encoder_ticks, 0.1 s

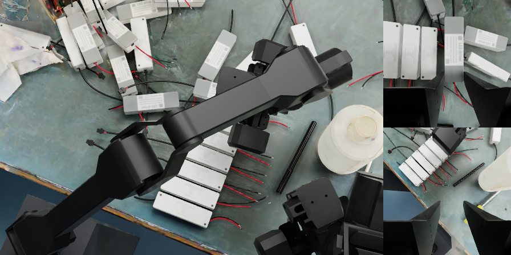R joints 8 60 61 -73 -15 -36, 196 -156 177, 26 30 -92, 73 -69 -2, 35. L joints -39 138 126 -85 -17 -137, 370 -10 62, 9 31 -95, 99 10 13, 27. Camera 83 -21 997, 21 9 -97, 37 -93 0
2142,2732,2741,1221,1875,1640,35,1599,3617,3478,1076,1851,484,27

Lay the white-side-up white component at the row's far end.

2142,2732,2740,1221,1874,1639,36,1600,3616,3478,1076,1851,485,20
